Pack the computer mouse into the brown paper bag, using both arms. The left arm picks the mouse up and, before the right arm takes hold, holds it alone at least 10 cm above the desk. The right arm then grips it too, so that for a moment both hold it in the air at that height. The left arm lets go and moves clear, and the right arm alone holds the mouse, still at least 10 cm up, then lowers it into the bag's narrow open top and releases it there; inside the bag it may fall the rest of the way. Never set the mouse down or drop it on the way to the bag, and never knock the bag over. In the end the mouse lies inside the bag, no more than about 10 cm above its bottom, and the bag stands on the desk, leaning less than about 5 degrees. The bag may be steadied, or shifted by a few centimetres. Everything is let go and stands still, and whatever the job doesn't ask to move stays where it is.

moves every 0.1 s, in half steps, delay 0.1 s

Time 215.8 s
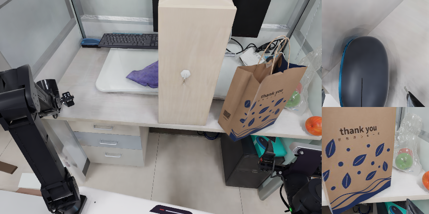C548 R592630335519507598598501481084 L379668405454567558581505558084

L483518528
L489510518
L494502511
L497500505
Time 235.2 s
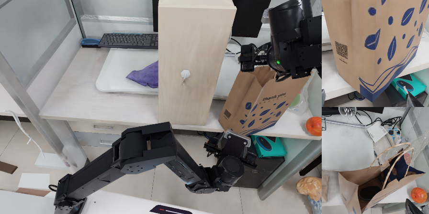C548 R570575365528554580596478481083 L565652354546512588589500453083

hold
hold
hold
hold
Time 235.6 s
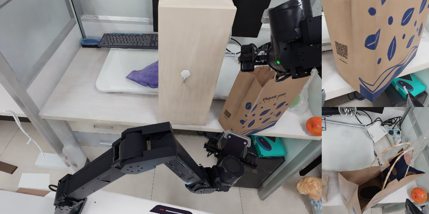C548 R570575365528554580596478481083 L565652354546512588589500453083

hold
hold
hold
hold
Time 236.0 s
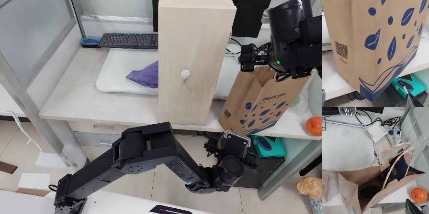C548 R570575365528554580596478481083 L565652354546512588589500453083

done
